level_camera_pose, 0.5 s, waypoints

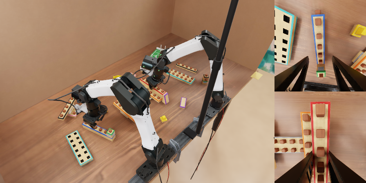R 96 839 892, -16 97 18, 72 -1 70, 31. L -207 832 611, -1 100 1, 49 -1 87, 58. Camera 912, 0 70 71, 100 0 0
R524710473484597518572499570031 L448708403499600501549499587058

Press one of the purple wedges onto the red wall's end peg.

R524710473484597518572500570018 L448710402500600500547500588059
